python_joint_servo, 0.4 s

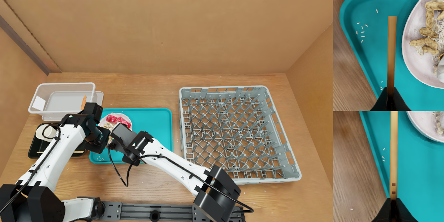R joints 58 106 86 -51 -6 -17, 219 112 134, 10 31 -95, 96 -26 1, 6. L joints -2 87 65 -68 0 -76, 256 243 121, 0 -1 -100, 97 -26 0, 5. Camera 52 -38 842, 47 1 -88, 3 -100 0
right.servo_j([1.006, 1.852, 1.501, -0.890, -0.097, -0.303])
right.gripper.move(0.006)
left.servo_j([-0.033, 1.520, 1.134, -1.187, -0.002, -1.332])
left.gripper.move(0.005)

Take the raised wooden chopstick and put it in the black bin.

right.servo_j([1.008, 1.853, 1.504, -0.889, -0.106, -0.306])
right.gripper.move(0.000)
left.servo_j([-0.031, 1.546, 1.139, -1.191, 0.007, -1.329])
left.gripper.move(0.000)
